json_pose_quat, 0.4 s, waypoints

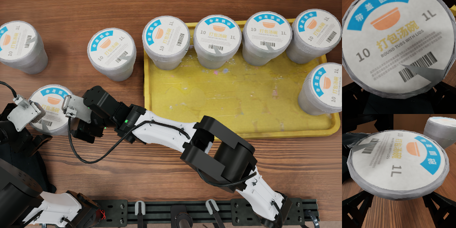R 271 292 91, 18 82 -54, 98 -21 2, 93. L 240 398 97, 36 -38 -85, -75 -66 -2, 94. Camera 19 16 897, 30 1 -95, -1 -100 -1
{"right": {"position": [0.271, 0.292, 0.091], "rotation": [0.294, -0.679, -0.557, -0.377], "gripper": 0.093}, "left": {"position": [0.240, 0.398, 0.097], "rotation": [0.102, 0.876, -0.397, 0.253], "gripper": 0.094}}

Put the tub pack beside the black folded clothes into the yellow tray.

{"right": {"position": [0.262, 0.293, 0.123], "rotation": [0.306, -0.673, -0.558, -0.376]}, "left": {"position": [0.248, 0.381, 0.138], "rotation": [0.108, 0.862, -0.406, 0.282], "gripper": 0.093}}
